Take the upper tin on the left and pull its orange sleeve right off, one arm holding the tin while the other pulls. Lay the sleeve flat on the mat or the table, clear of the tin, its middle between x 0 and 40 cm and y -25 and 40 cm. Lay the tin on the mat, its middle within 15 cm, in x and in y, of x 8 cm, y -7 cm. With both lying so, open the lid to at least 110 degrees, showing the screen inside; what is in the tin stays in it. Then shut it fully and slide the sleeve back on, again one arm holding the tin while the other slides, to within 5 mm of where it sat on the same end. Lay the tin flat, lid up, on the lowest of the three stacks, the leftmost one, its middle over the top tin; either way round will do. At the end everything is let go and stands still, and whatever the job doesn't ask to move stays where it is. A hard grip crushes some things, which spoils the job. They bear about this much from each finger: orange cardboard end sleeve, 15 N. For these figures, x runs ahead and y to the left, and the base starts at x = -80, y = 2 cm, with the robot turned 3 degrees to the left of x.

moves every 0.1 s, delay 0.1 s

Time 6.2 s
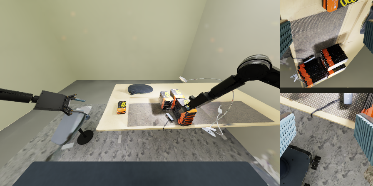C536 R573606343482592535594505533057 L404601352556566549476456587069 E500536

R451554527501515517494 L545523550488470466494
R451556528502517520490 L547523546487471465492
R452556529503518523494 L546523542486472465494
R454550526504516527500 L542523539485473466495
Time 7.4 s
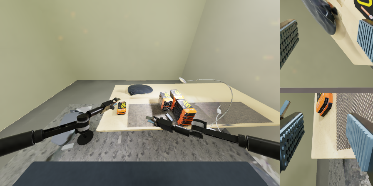C536 R516646355419527552534594503043 L444633401530541586442580482059 E500536

R480501457498479511500 L515518513488482486500
R482507445493472511500 L519523517481469481500
R492516442491470505500 L527521512479465482500
R499515459494477500500 L535509498483470486500
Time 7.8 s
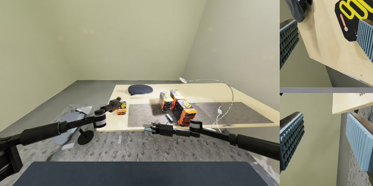C536 R509648334403516518517598503043 L449643408508556583477582447059 E500535

R504512477495484497500 L531498490486474491500
R503505491498492498500 L526495487490483494500
L518493489493489497500
L508495495497494499500
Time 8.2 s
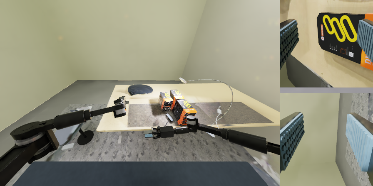C536 R510653326402519498519598500043 L459643405490571570509571430059 E500535

L503498499
hold
hold
hold
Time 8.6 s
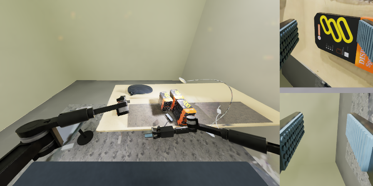C536 R510653326402519498519598501043 L460642404488572569512570429059 E500535

hold
L497502505500501499500
L494504511501502498500
L488508524503503497494
L483512535504505495494
L477516544504507494491
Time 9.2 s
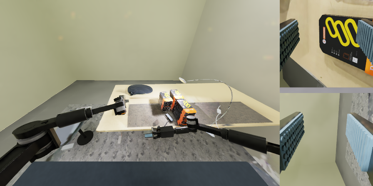C536 R510653326402519498519598501043 L457644411494570571512571431056 E500535

L473517550505507493495
L473518550506507493492
L474518549506508493495
L479519541504506494494
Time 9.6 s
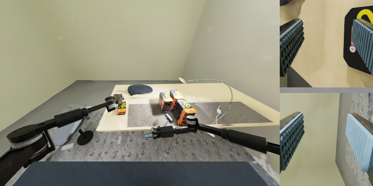C535 R510653326402519498519598501043 L446652433509564577511576436047 E500535

L482520533503503495500
L491518518502502497500
L498516506
L501511495
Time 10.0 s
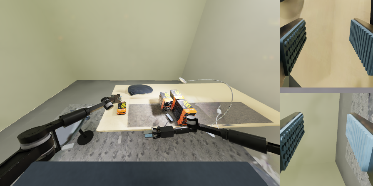C535 R510653326402519498519598501043 L440660444516560578511578438044 E500535

L503506488
L503502484
L502500481
L501500482
